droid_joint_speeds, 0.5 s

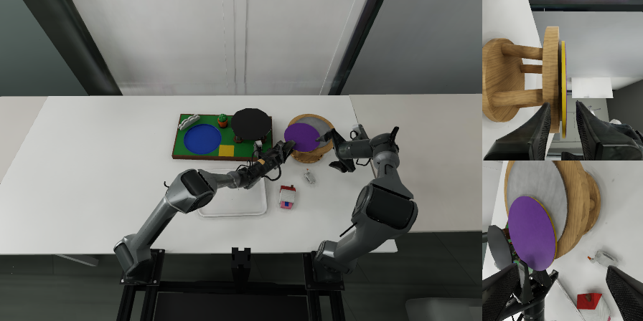R joints -25 93 -61 44 58 -1, 354 -327 157, 45 42 -79, -58 -53 -62, 100. L joints -52 140 -88 -1 -48 -95, 406 -212 116, 63 -78 0, 0 1 100, 29. Camera -137 -21 907, 52 0 -86, 0 -100 0

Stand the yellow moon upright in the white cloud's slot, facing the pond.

[0.00, 0.00, 0.00, 0.00, 0.00, 0.00, 0.00, 0.00, 0.00, 0.00, 0.00, 0.00, 0.00, 0.72]
